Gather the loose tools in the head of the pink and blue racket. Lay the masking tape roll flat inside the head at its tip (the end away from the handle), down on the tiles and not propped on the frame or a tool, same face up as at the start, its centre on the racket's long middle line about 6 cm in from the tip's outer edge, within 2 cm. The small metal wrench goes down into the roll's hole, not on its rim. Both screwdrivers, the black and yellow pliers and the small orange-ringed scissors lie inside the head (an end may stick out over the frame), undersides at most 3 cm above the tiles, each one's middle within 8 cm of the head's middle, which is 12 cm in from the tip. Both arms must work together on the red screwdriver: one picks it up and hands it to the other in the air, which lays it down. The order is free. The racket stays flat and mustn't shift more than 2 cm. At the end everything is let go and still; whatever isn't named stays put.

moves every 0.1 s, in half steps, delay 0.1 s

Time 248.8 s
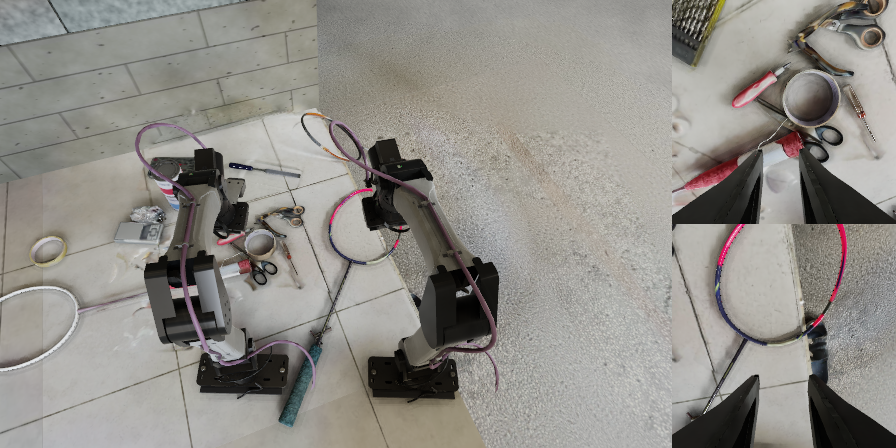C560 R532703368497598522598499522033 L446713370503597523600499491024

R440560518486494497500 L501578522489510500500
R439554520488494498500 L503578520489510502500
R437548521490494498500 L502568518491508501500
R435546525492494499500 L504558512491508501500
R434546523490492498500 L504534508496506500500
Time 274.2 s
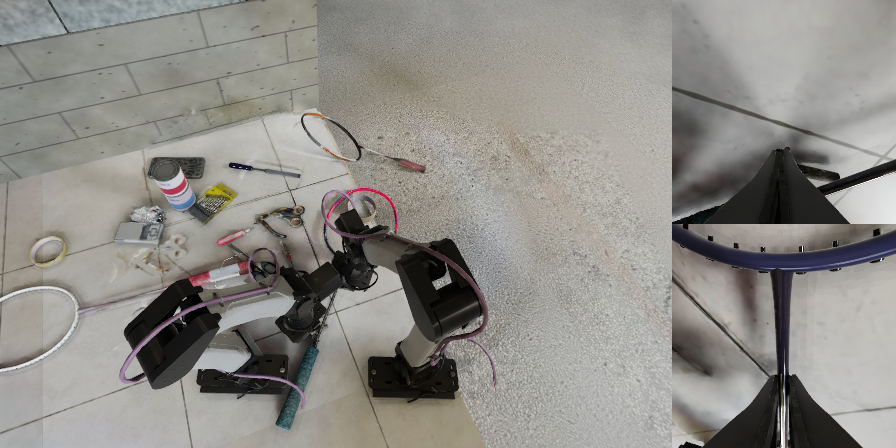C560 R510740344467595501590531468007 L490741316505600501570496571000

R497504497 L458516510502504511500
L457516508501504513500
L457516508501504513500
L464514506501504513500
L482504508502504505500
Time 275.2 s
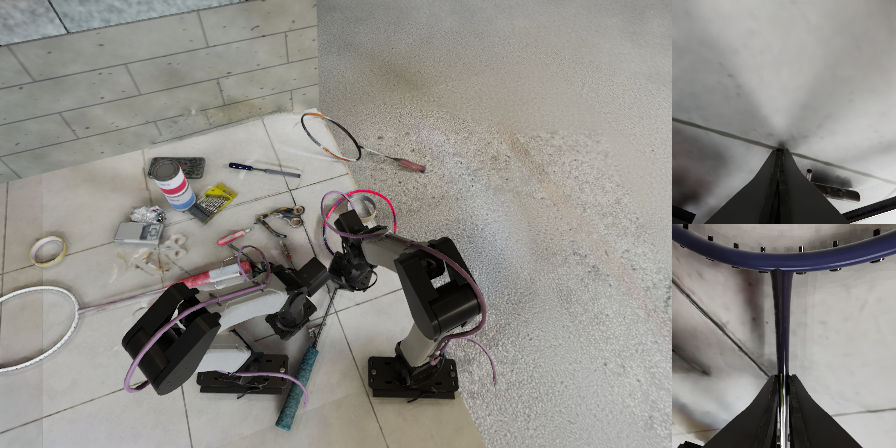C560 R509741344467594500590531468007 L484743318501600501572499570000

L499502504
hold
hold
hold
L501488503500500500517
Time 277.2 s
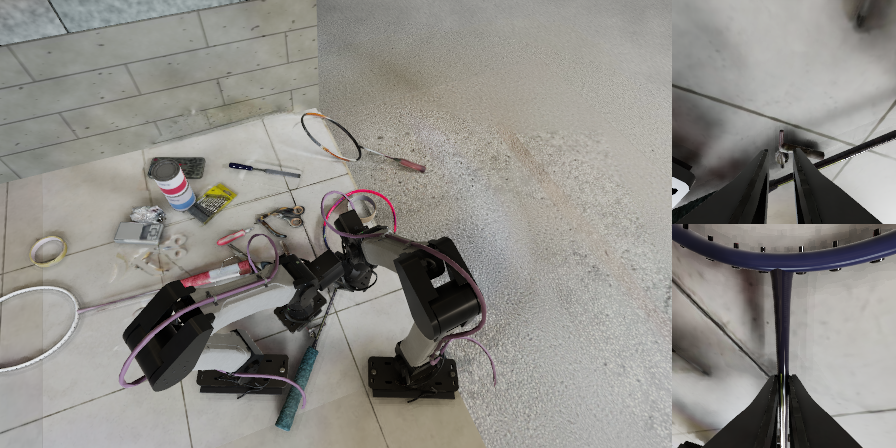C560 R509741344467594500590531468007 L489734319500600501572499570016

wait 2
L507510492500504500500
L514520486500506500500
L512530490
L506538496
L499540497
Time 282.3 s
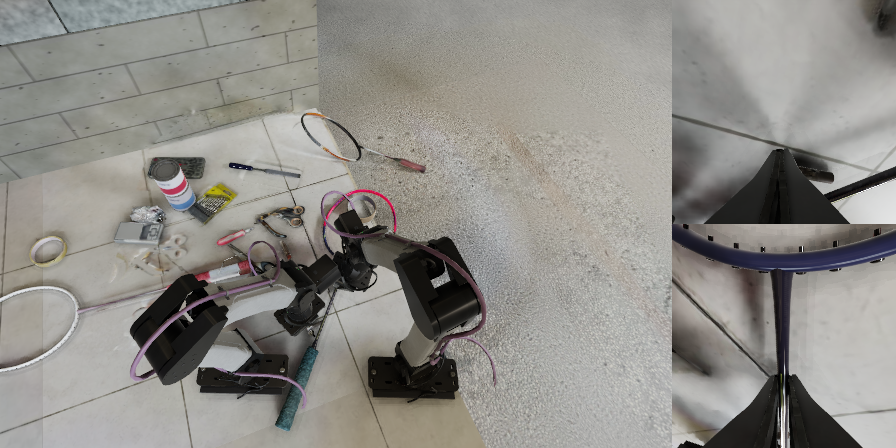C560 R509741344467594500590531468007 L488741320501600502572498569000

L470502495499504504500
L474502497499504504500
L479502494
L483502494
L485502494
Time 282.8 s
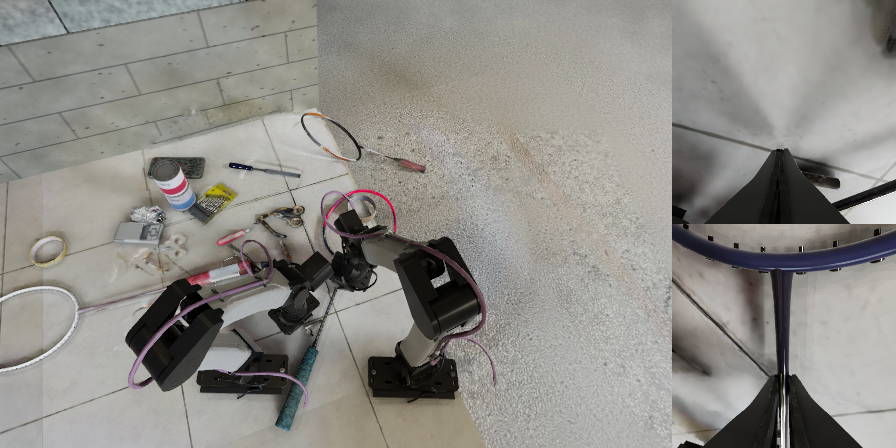C560 R509741344467594500590531468007 L485741321500600502573498569000

L489500496
L491500497
L491500497
L494500498
hold
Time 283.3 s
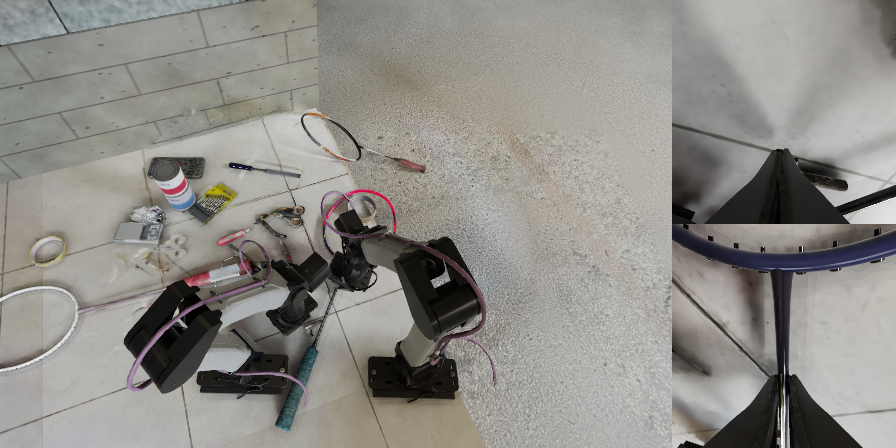C560 R509741344467594500590531468007 L484741320500600502573499568000

hold
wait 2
R505500498 L497482501
R508500496500498500495 L495466502
R510500497 L488440509501500498540
R512500496 L484418515501502498540
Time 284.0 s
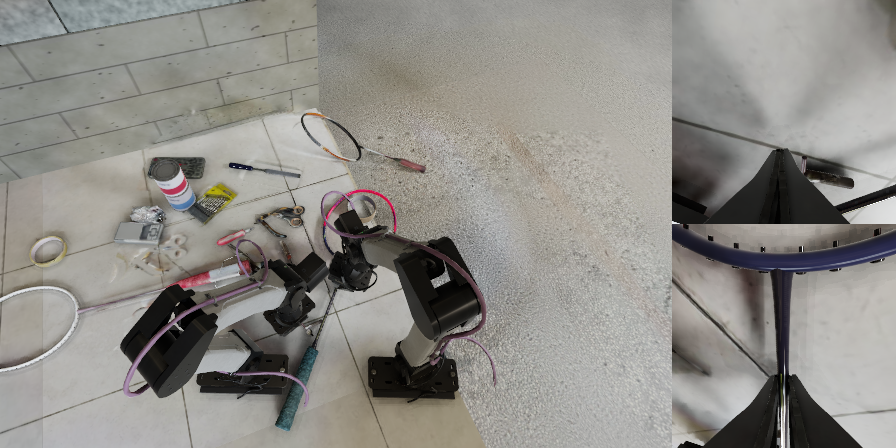C560 R509741344467594500590531468007 L482738320499600502573500568013

R510498495502496501495 L482424515500502500526
R508504496 L463438514497518501500
R506508496503496499495 L445454516494532504500
R506506496 L432466528495540502500
R505504498 L434472535497550501500
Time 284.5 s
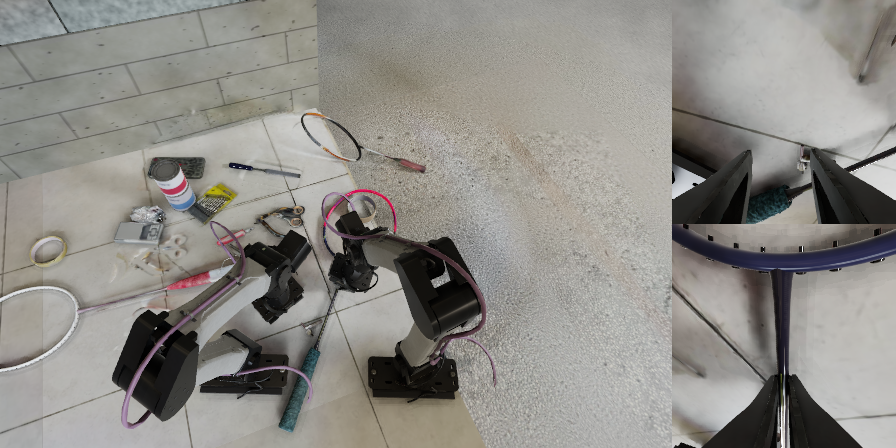C560 R510742344467594500590531470007 L475727324500600502575499566039

R505502498 L437480545501554498500
R505502498 L439484550501558498500
R505502498500498500514 L442486560503560499500
R505502498500498500511 L444488567503560497500
R503502497500498500508 L451490569507562498500
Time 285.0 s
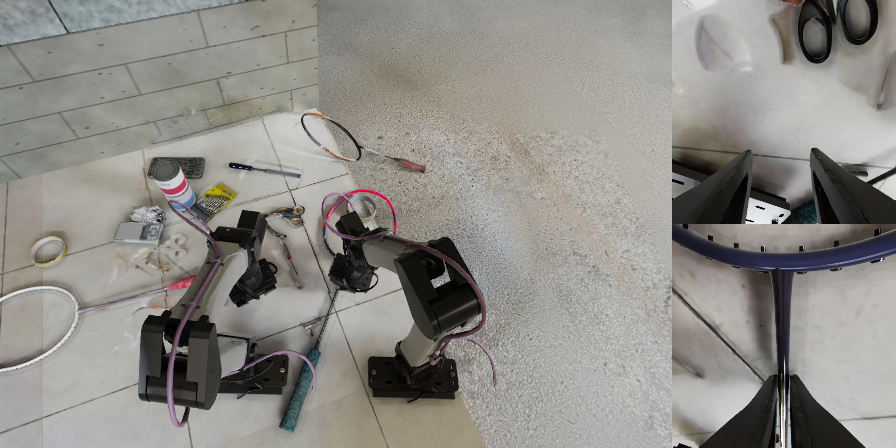C560 R510742344467595500590531470013 L460725331500600498588501547039

L459492572510562497500
R509482499 L465492572510566497500
R513466499 L467492573510566497500
R517438495502500501540 L466494575511566498500
R515416495502498501540 L469498574511566498500
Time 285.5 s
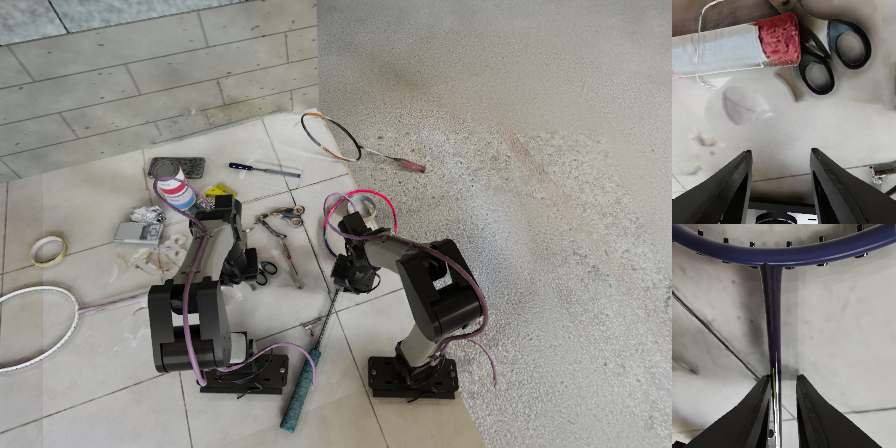C560 R512741343468595499591530470026 L451725340501600496599500515039

R505426493505482498525 L468498576511564498500
R496448488506466496500 L469500578511564498500
R488476474505454491500 L470500581511562498500
R484486469508448490500 L472502581511562498500
R478486473512444490500 L472502581510562497500
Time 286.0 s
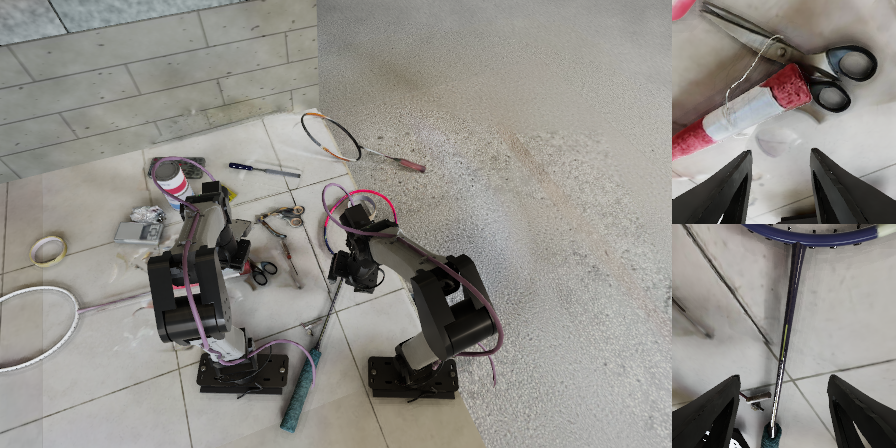C560 R512732339470595495595529488060 L444726351501600496597498475039

R477486481514444490500 L472504581510562497500
R474486484516446491500 L472504581510562497500
R474488484516446491500 L473506580510562497500
R475490482515446488500 L473506580510562497500
R476490483515446488500 L473506580510560497500
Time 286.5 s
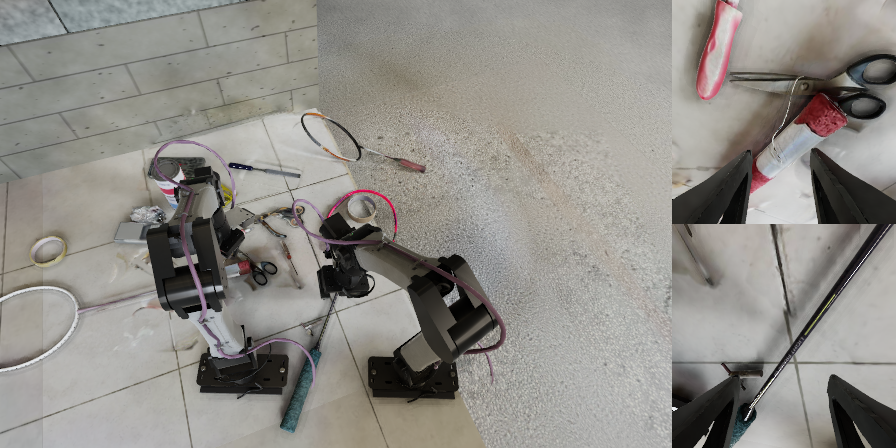C560 R508731333476597492595525521060 L439728362501600496584497446039

R476492485515446488500 L473506580509560499500
R476494483513448488500 L474506578509560499500
R476494483513448488500 L476506570507556498500
R475494482512446490500 L478506565508550496500
R475492482514446490500 L487504546506536496500
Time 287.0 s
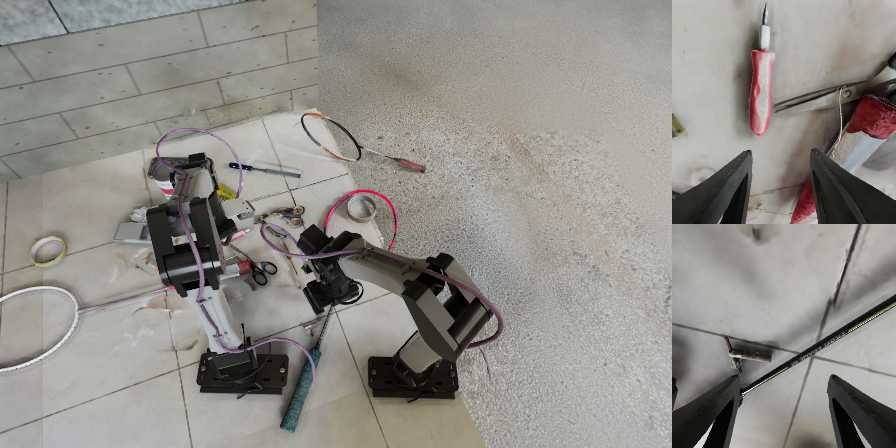C560 R503731327485598491583518554060 L434730374500600497560497420039

R475492482514446490500 L496502528506522496500
R475492482514448490500 L502502518503512497500
R476494485512448490500 L505500517503506497500
R481494493512464491500 L503500516
R483494494510468491500 L505500517
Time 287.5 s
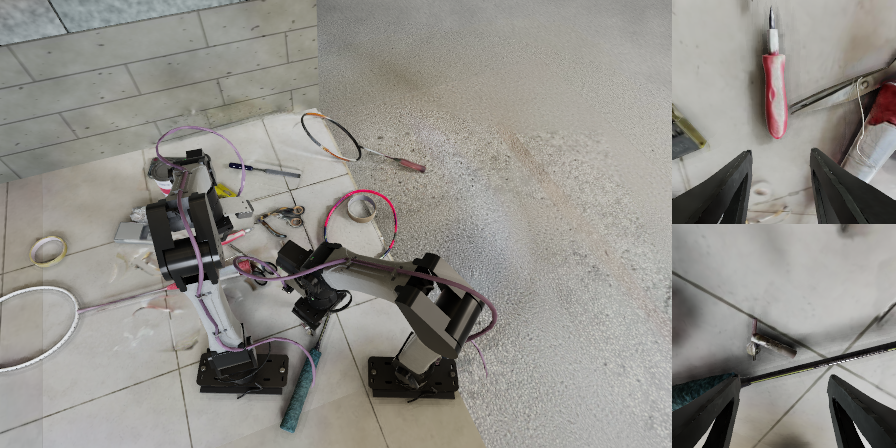C560 R498731322492599493560511579060 L432730376500600497550498414039

R485492494511470493500 L505502517
R483492494509470493500 L505502510
R484492496508476495500 L505502508
R485492499508478495500 L504500506
R484492496508476495500 L504500506
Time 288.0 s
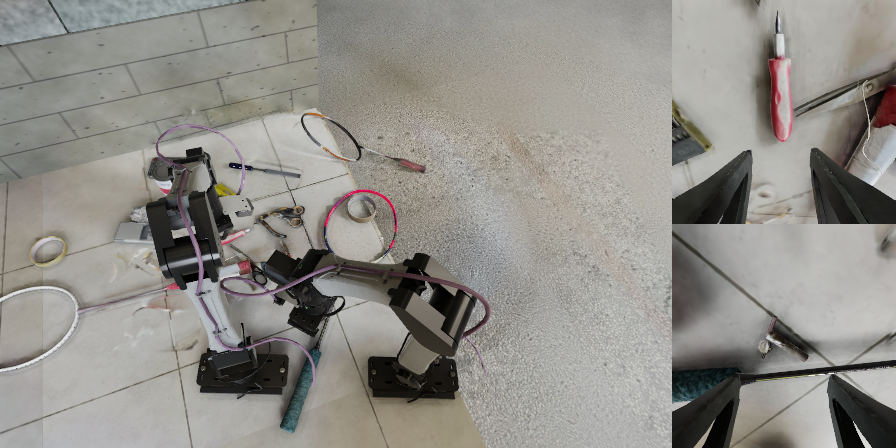C560 R496731319496600495545506589060 L432730378501600498550498413039

R483492494508476495500 L503500503
R484494496506480496500
R489494500505488498500
R493492506505494498500
R493492506505496498500
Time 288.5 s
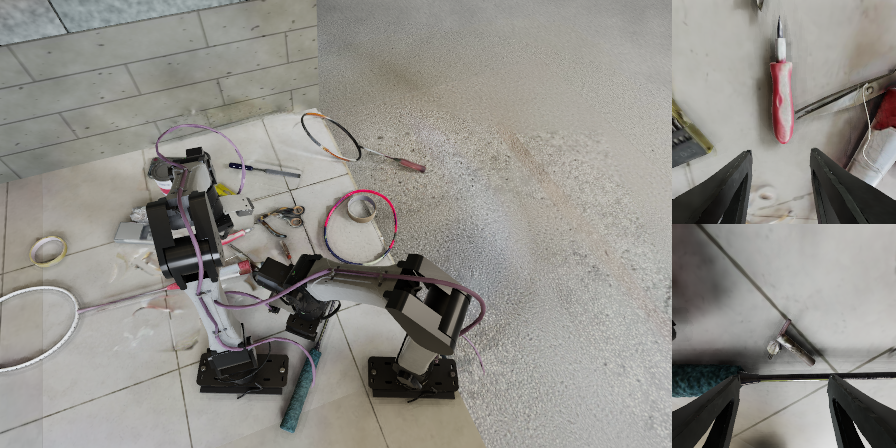C560 R495732317499600497534503594060 L433730378502600499550498413039

R493492506
R492492504
R492494504
R497498501
hold
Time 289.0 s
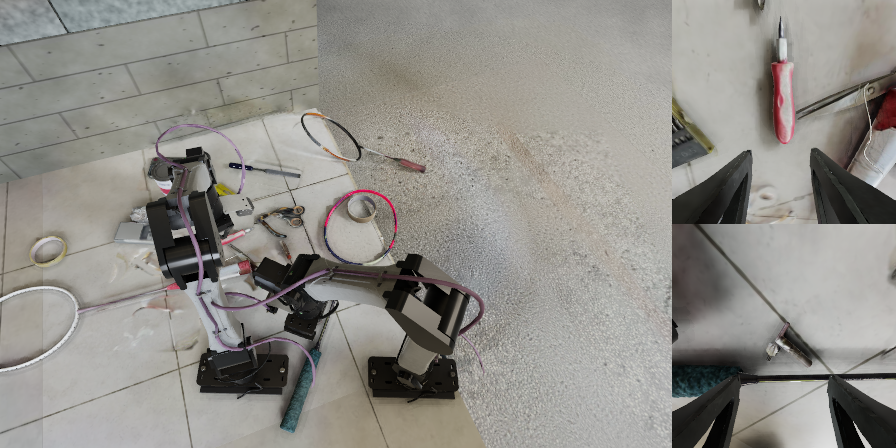C560 R494731318499600499532502595060 L432730378502600499550498413039

hold
hold
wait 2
R501528503 L509502503
R504558506 L518504509
R504572506 L534508517
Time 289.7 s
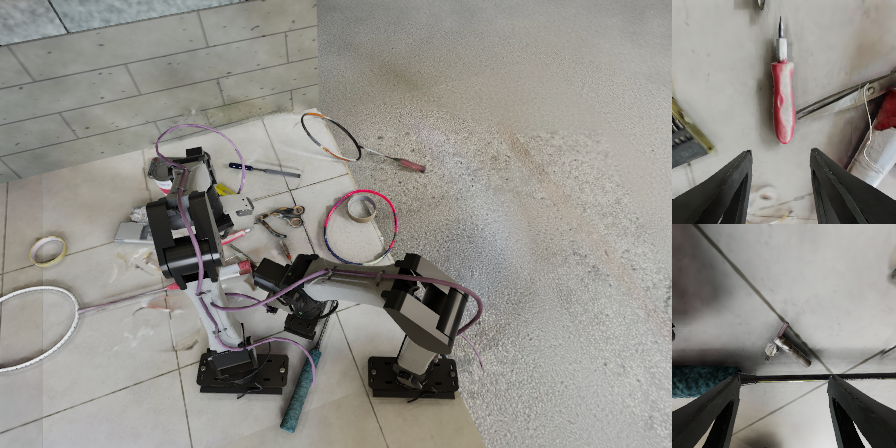C560 R494732318500600499532501595060 L433730378502600499550498413039

R507572505 L550512527
R497548508 L547510528
R493534508504500508500 L538508525
R495520509502500507500 L518520515
R500516506 L507532509
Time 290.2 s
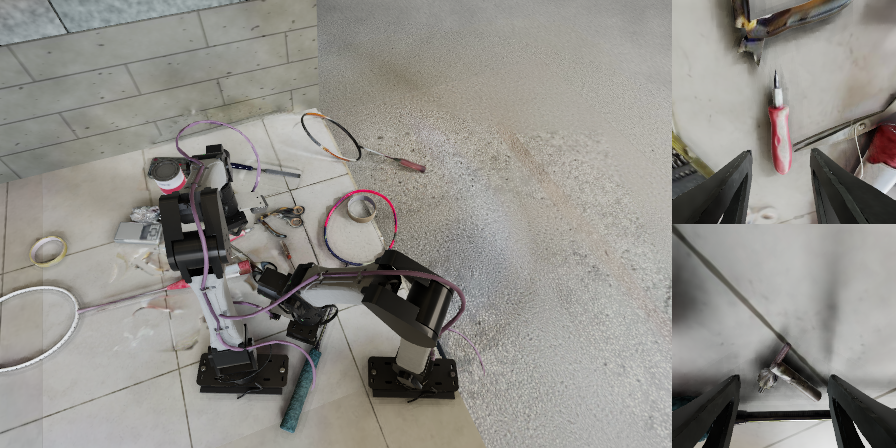C560 R494742318501600499532501595060 L441732382502600498548498412039

R503512503 L502538505
R506510500 L503540499
R509510499 L504538495
R509510499 L504534495
R508508501 L505530493
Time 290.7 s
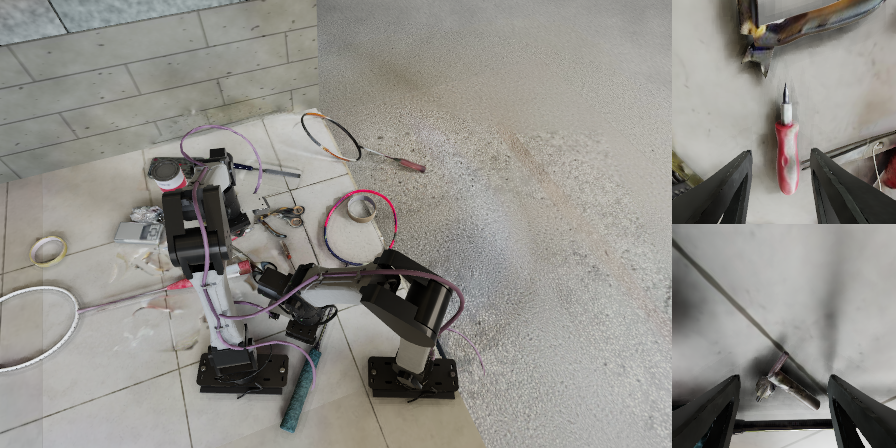C560 R494743318500600499532501595060 L441738384501600500550499413039

R502504501 L505528493
L505528491
L505528493
L503524491
L503518491
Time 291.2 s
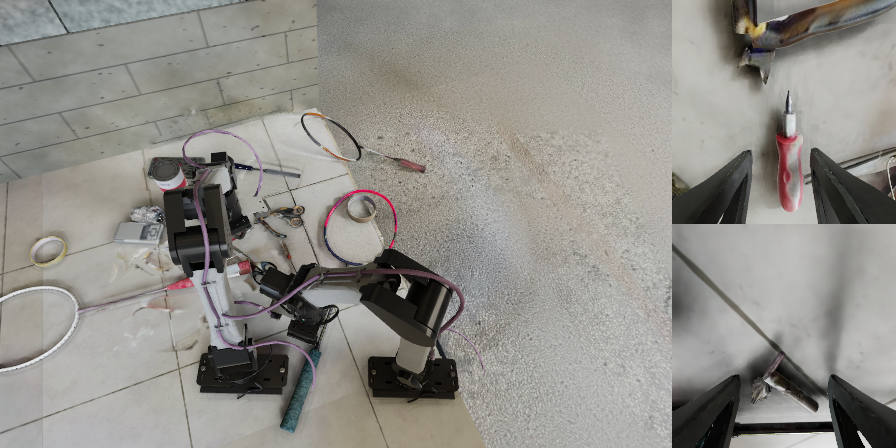C560 R494743319499600499532501595060 L441741384501600500550500413039

R503500499500500500460 L504514489
R503500499500500500460 L504512489
R501500498500500500460 L504512489
R503500499500500500462 L503510491
R503500499500500500462 L504506495
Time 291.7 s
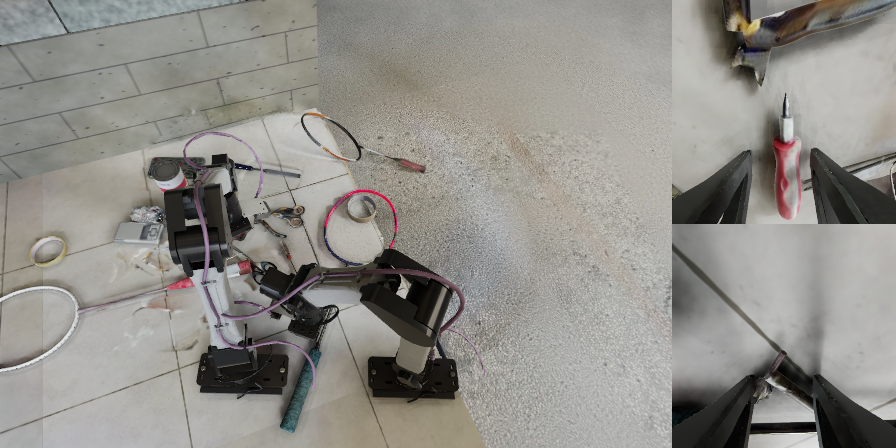C560 R494743319499600499532501595039 L441742383501600500550499413039

R503500499501500498462 L503504497
hold
hold
hold
hold
L498500499500502500460
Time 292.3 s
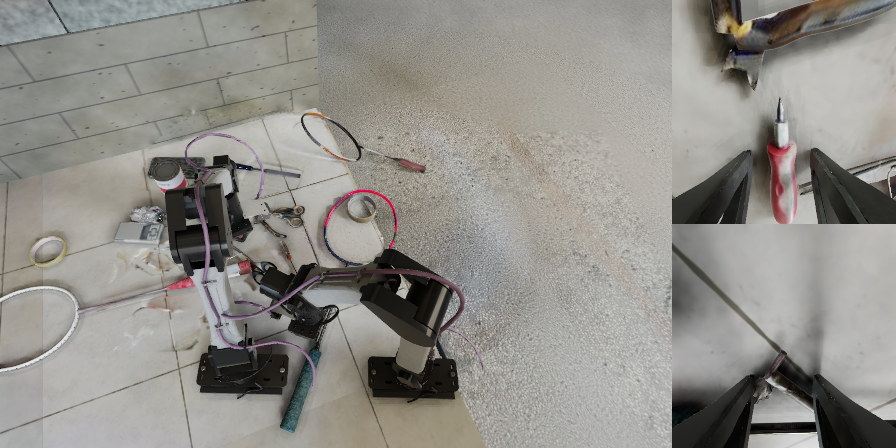C560 R494743319499600499532501595039 L442743383501600499550498414039

L498500499500502500460
L498500499500502500482
L498500499500502500483
L498500499500500500483
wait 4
R490496503 L500488500
R481490506 L500476500
R480474508 L500444500
R480458508 L500414500
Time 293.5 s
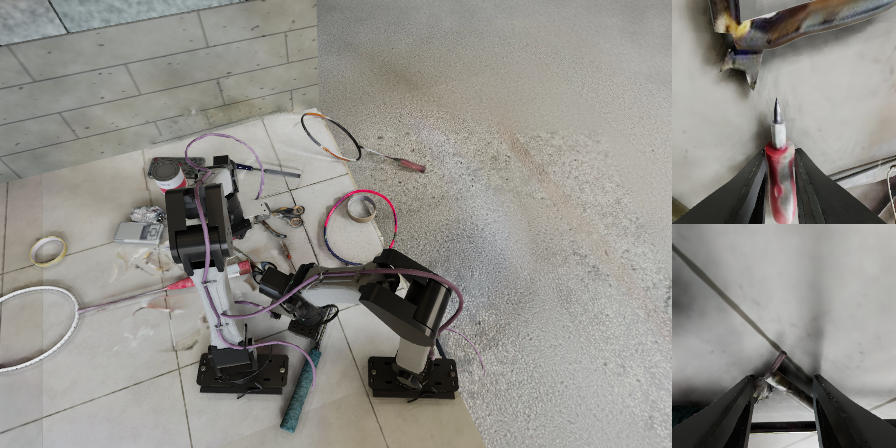C560 R494743319501600498532501595039 L442743382502600497550497414018

R482422508 L500384506
R485390507 L499366508506500500490
R493380525502500507490 L499382502506500500490
R504388540502500507490 L502406494
R524428558 L504440489
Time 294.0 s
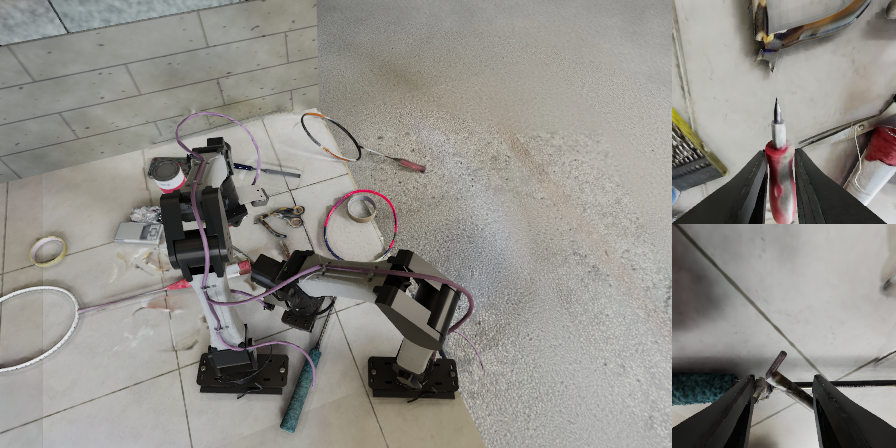C560 R492729321500600499533501594039 L441728384501600499550498414018

R531458567 L503458492
R529474572501492503490 L501464498
R523480577502490505490 L500464504506502500490
R517484581504490506490 L500468506508502501490
R516488585502488505490 L500476506506500500490
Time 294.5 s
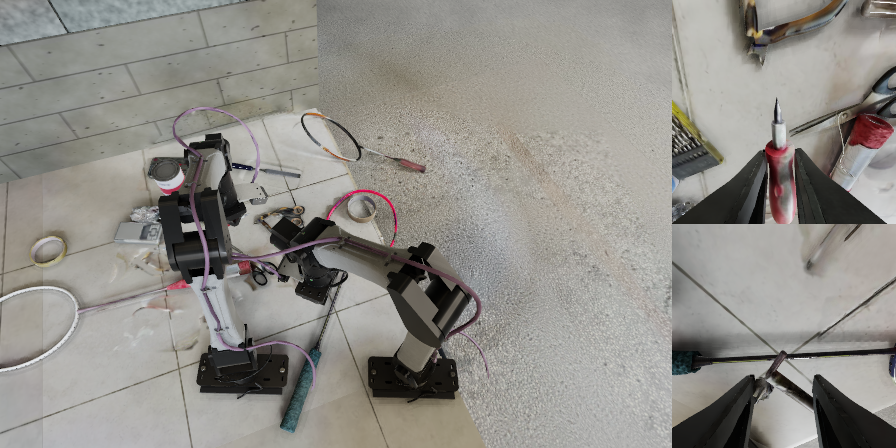C560 R500724334501600497537502593039 L442724383502600497550496413018

R515490587505488504490 L501490503
R514490588505488504490
R516490589505488504490 L502504501
R516488589504490506490 L500504500
R518490590504490506490 L500504500
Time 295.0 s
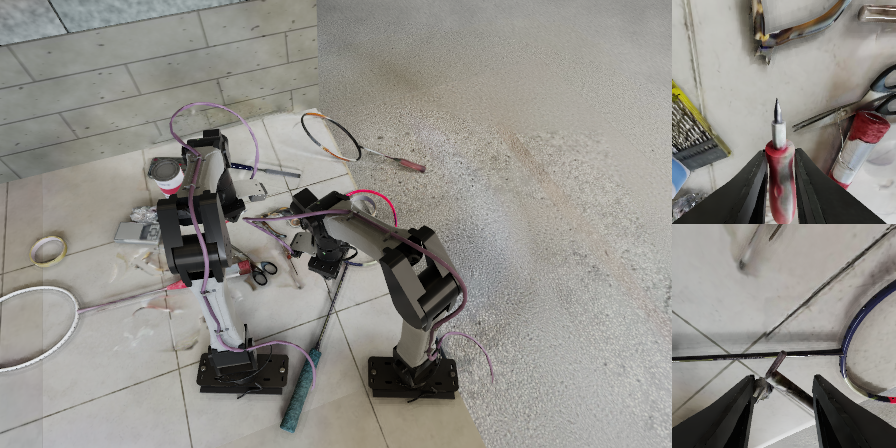C560 R507724351501600497536503593039 L442721383502600499550498413018

R521490589505490504490 L500504500
R520490586505490504490 L500504500
R521490587505490504490 L500504500
R521490587503490503490 L500504500
R523490587503490503490 L500504500
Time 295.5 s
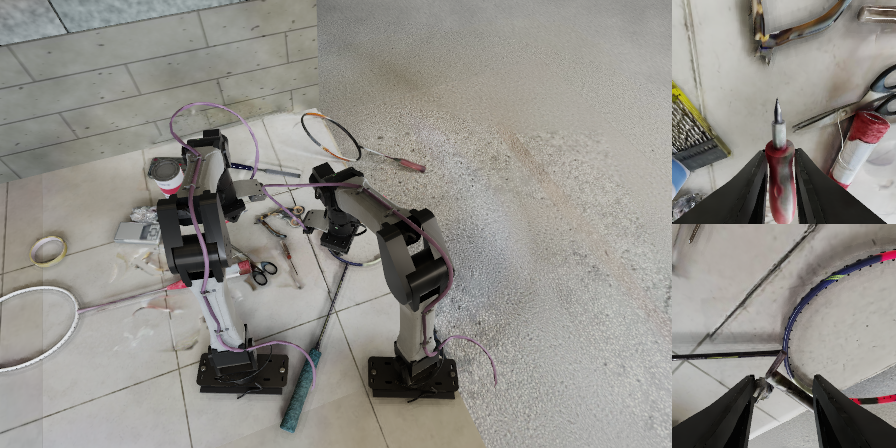C560 R512724365501600497536502593039 L442721383502600499550498413018

R523492587504490501490 L500504500
R525492584504490501490 L500504500
R527492584504492501490 L500504500
R528492585504492501490 L500504500
R528494585501492503490 L500504500
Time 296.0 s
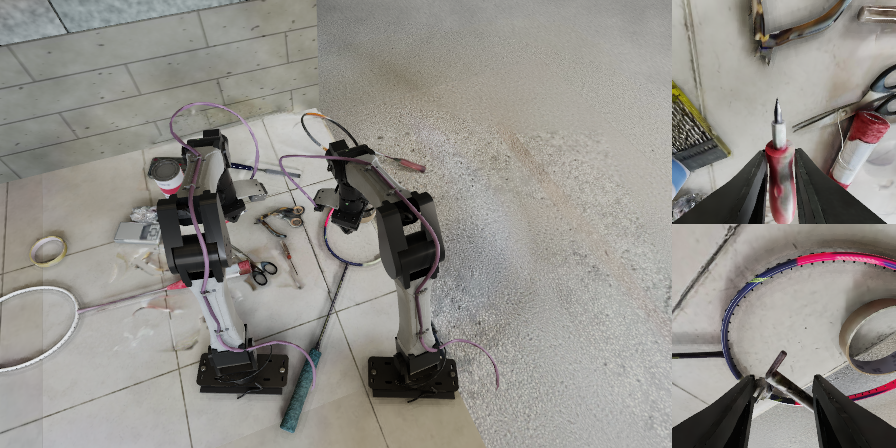C560 R519724383500600498535502594039 L442721383502600499550498413018

R529494583501492503490
R529500579501492503490
R527504572499494502490
R518502549500494500490
R512512536499494502490
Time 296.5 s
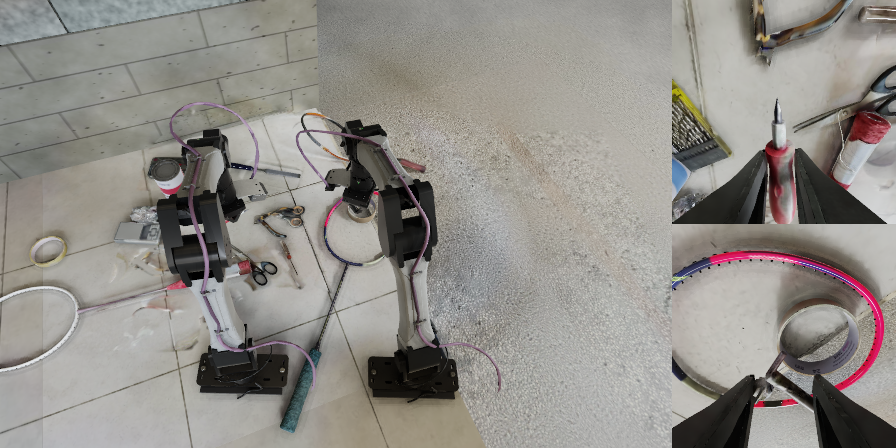C560 R525726397500600499534501594039 L442721383502600499550499413018

R508520524499494502490
R505524527501494503490
R506524530
R502514530506496502490
R498510529508496503490
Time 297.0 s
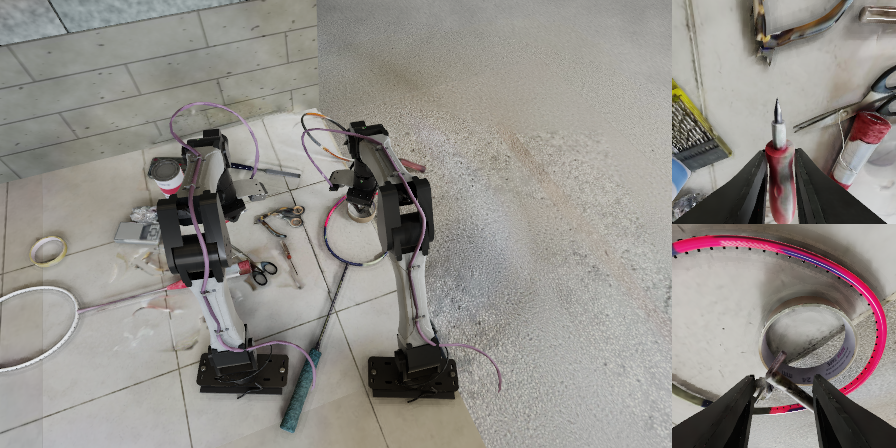C560 R527731399501600494533505594039 L442721383502600500550499413018

R495508530509496503490
R497512526509498503490
R497518525508498503490
R499522521506498502490
R498520516
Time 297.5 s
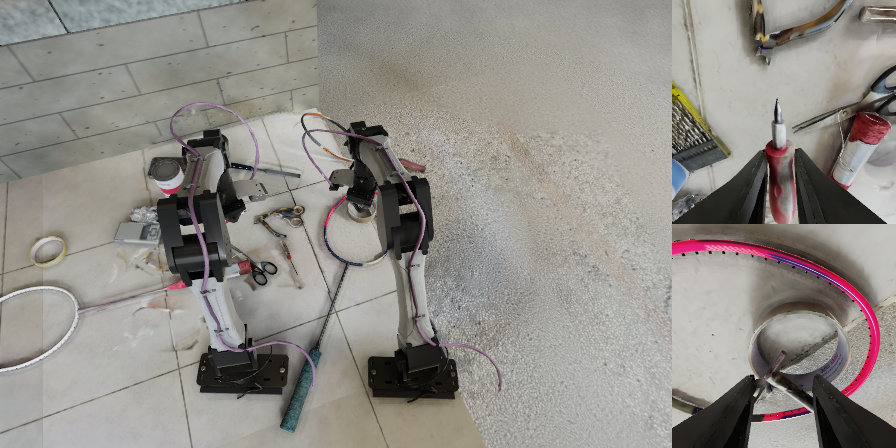C560 R527732401500600497533503594039 L442721383502600499550498413018

R499518515
R499512515
R499510515
R500508513
R500508513
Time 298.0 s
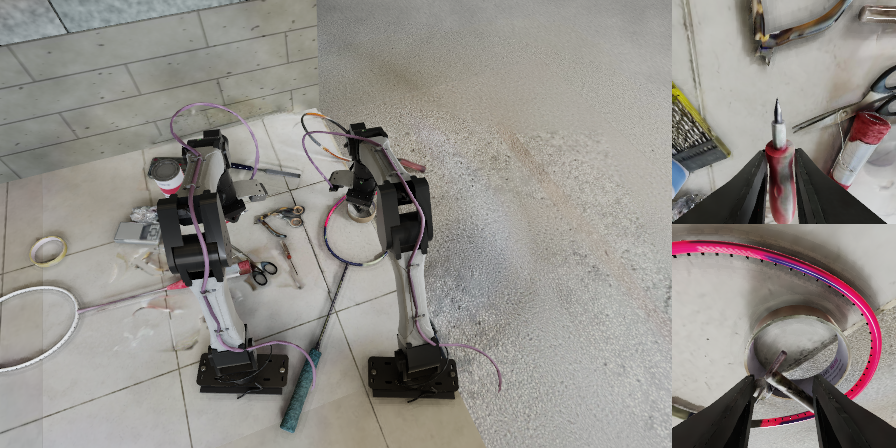C560 R527734402500600497532503595039 L442721383502600499550498413018

R500506511
R501502509
R499498508
R498498506
R497498503
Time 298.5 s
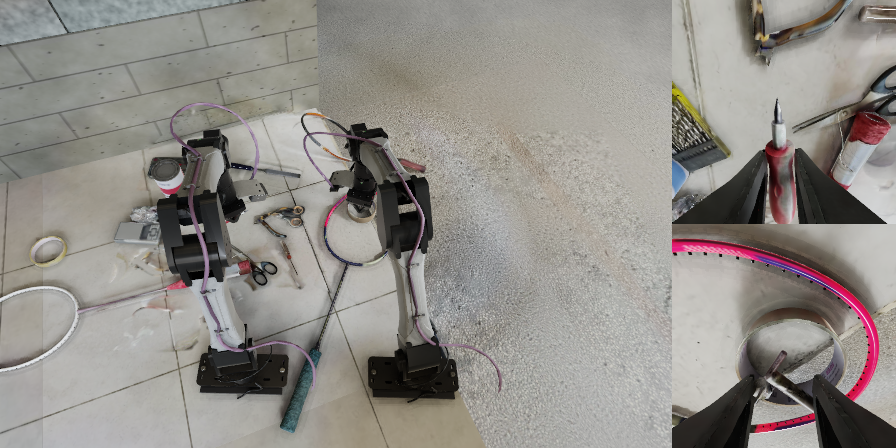C560 R527735403500600498532502595039 L442721383502600499550498413018

R497496503
R497494503
R497494503
R497496501
hold
hold
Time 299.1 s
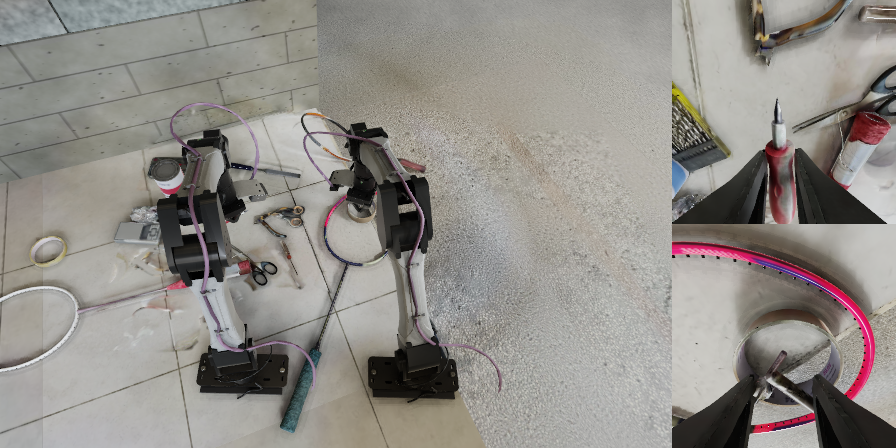C560 R527735403500600498532502595039 L442721383502600499550498413018

hold
R497502501
R499504504
R499516504
R497528501
R498536499
R500542496
R500540494
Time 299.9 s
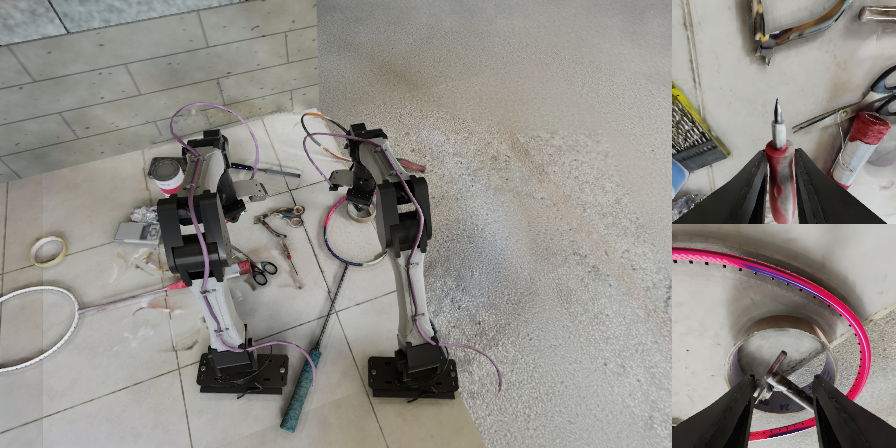C560 R527737404500600500532501595039 L442721383502600499550498413018

R500534494
R500524494
R500518494
R501514492
R501514492
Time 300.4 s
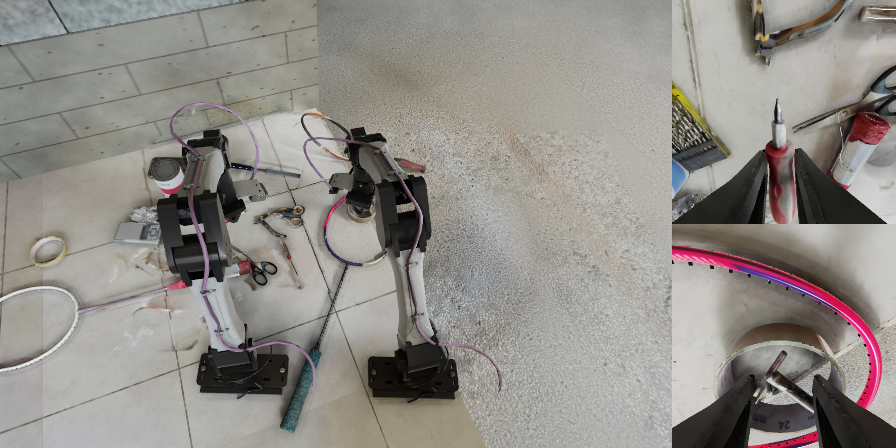C560 R526740405500600500532500595039 L442721383502600499550498413018

R502514490496500500514
R502514490496500500506
R501512492496500500505
R500508494
R501506496
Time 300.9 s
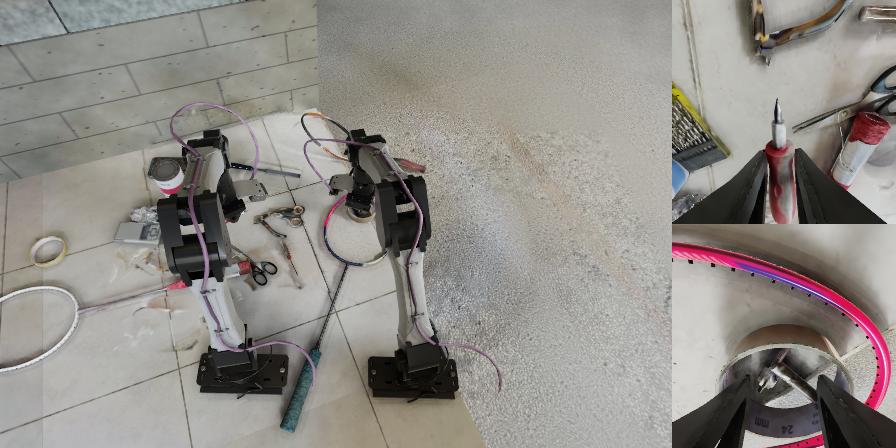C560 R526741404499600499532502595045 L442721383502600499550498413018

hold
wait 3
R500484500
R502470501
R498454499500504500484
R494438500502510501484
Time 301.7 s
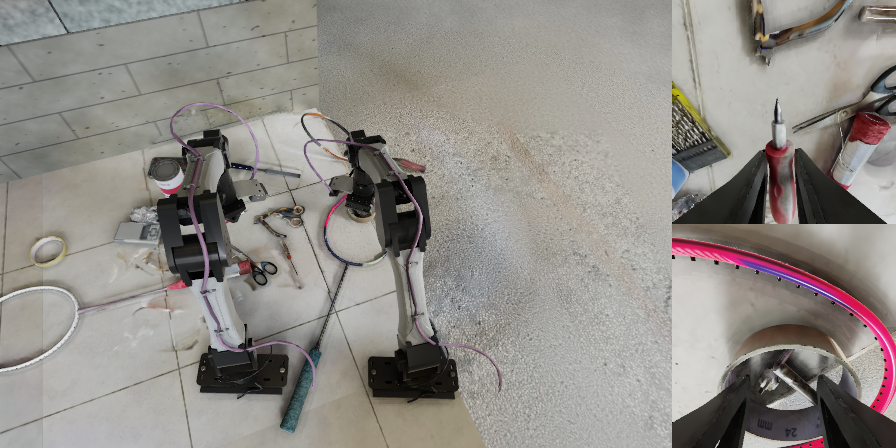C560 R527741403499600497532503595037 L442721383502600499550498413018

R492446497502524501491
R489454494503538499500
R486462493503548499500
R484462496504554500500
R480462497506554500500
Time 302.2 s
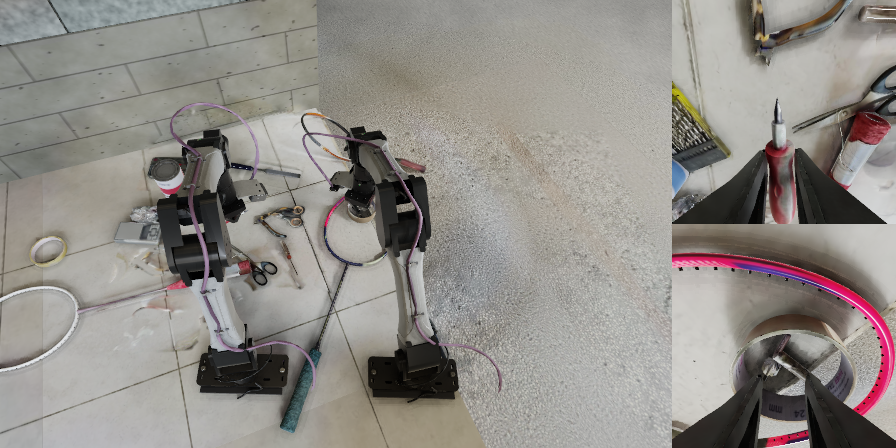C560 R526738402500600496546504589029 L442721383502600499550498413018

R478462496506556500500
R478462496506556500500
R479462494506558500500
R479462494506558500500
R477462492506558500500
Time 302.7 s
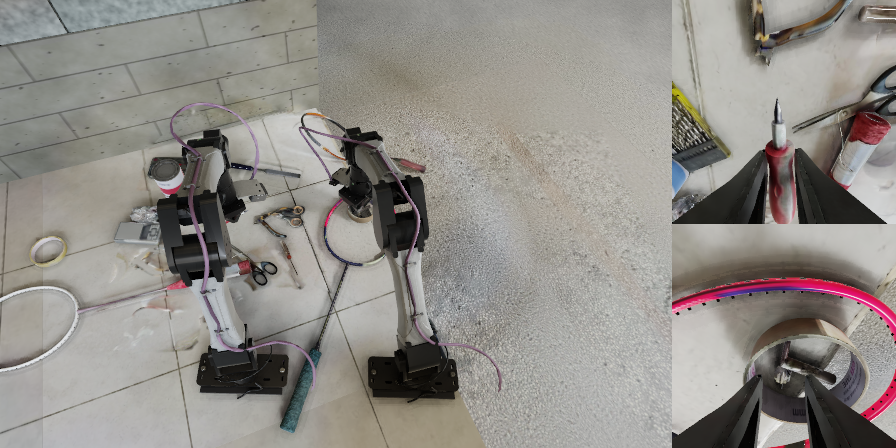C560 R524739401500600496574503567029 L442721383502600499550498413018

R479460494508554501500
R479458494508550501500
R483460500510534502500
R485462505510522502500
R489474507510512502500
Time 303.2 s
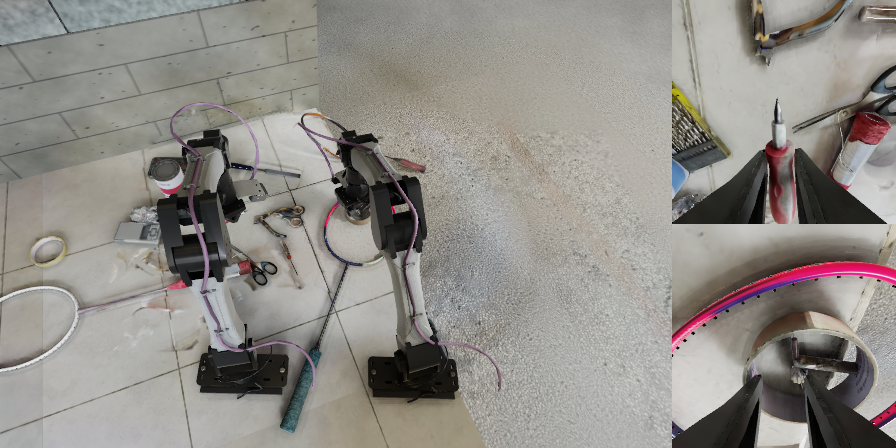C560 R522739399500600494587503548029 L442721383502600499550498413018

R488484509512508502500
R488486509512506502500
R490486511513504500500
R490492511510504502500
R490496511508502501500
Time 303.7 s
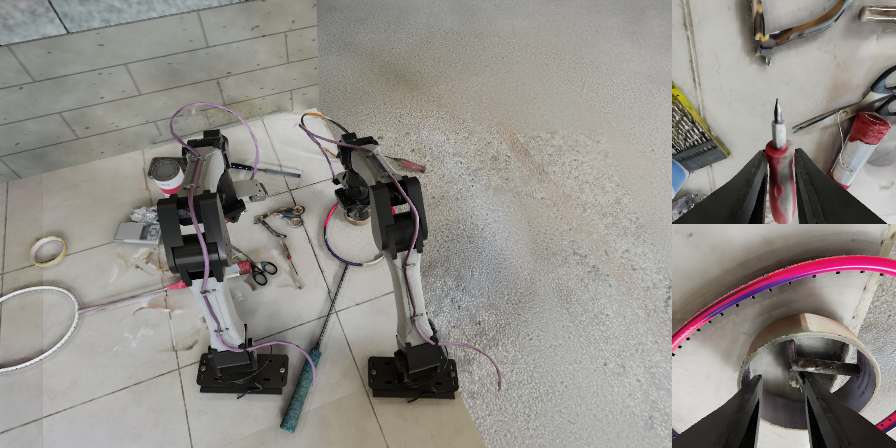C560 R522741399499600496589502545029 L442721383502600499550498413018

R490502509508502501500
R489506507506502500500
R489510507506502500500
R489510507506502500500
R489510507506502500500
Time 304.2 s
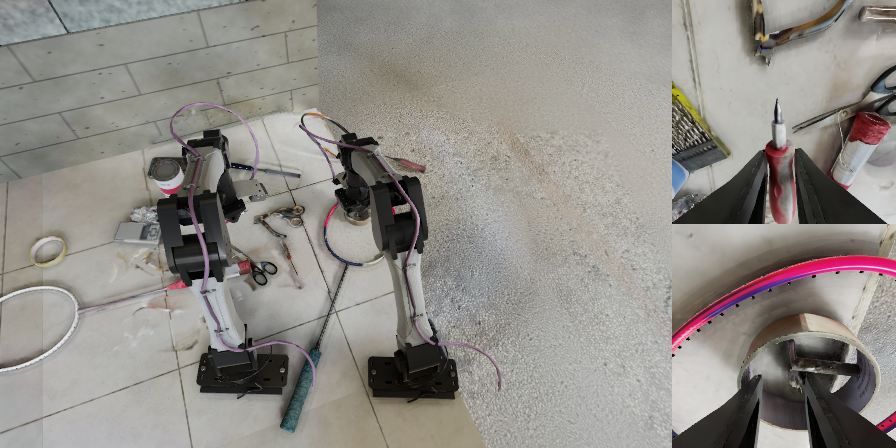C560 R522741399499600496589502545029 L442721383502600499550498413018

R489510507506502500500
R489510507
R489510507504502500487
R489510507504502500487
R488510504504502501493
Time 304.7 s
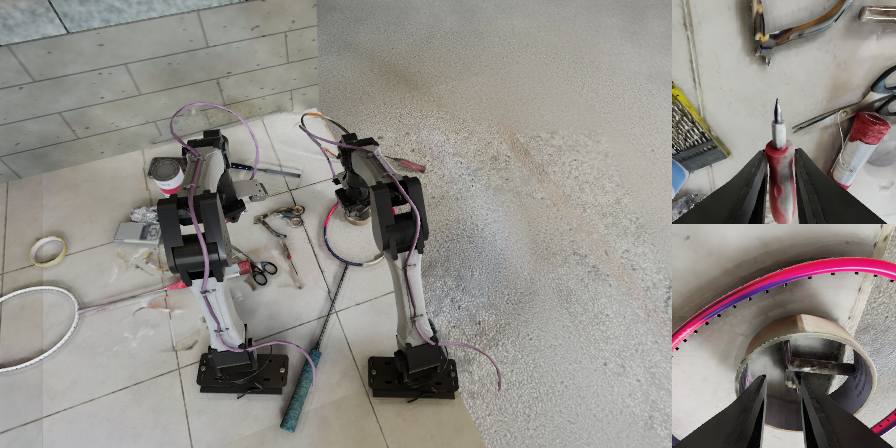C560 R522741399500600498589501545020 L442721383502600499550498413018

R487510500
R487510500
R487510500
R487510500502500501492
R489510500502500501492
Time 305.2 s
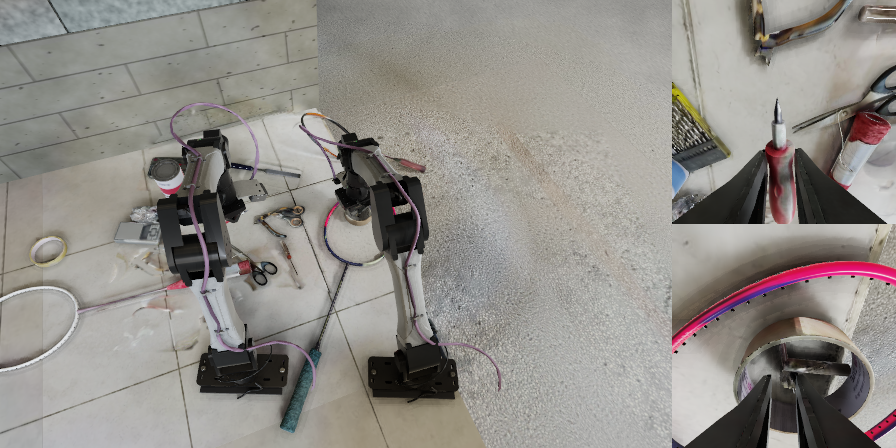C560 R522741400500600499589501545014 L442721383502600499550498413018

R487510500
R487510495
R486510497
R486510497
R487510495
R487510495
R487510495
R487510495
R487510495
R487510495
R487510495
R486510497
R487510495
R487510495
R487510495
R487510495
R487510495
R492494497
R496480499
R496464499
R496448500
R497450503
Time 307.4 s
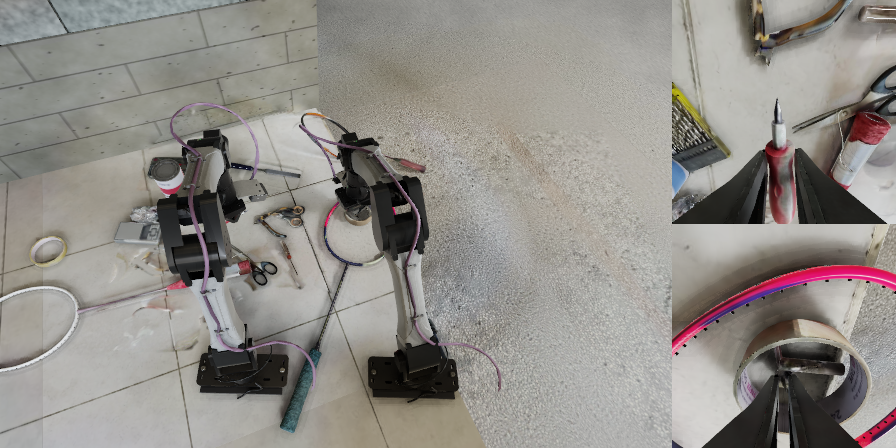C560 R522740400500600499590501545006 L442721383502600499550498413018

R499458504
R491466495502498501516
R484470490502496501516
R481470489503494499509
R483470489
